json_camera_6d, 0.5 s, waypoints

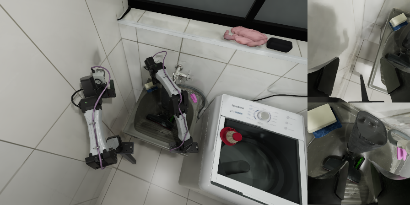R 54 -153 1009, 23 -2 97, 95 -20 -23, 46. L -287 -75 812, 1 -47 88, 100 1 -1, 87. Camera 985, 0 -50 -87
{"right": {"position": [0.054, -0.153, 1.009], "rotation": [-0.199, -0.980, 0.024, 0.952, -0.199, -0.234], "gripper": 0.046}, "left": {"position": [-0.287, -0.075, 0.812], "rotation": [0.002, -0.885, -0.466, 1.000, 0.008, -0.012], "gripper": 0.087}}

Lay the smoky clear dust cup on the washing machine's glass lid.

{"right": {"position": [0.069, -0.167, 1.116], "rotation": [-0.458, -0.889, -0.016, 0.882, -0.453, -0.132], "gripper": 0.045}, "left": {"position": [-0.287, -0.075, 0.812], "rotation": [0.002, -0.885, -0.466, 1.000, 0.008, -0.012], "gripper": 0.087}}
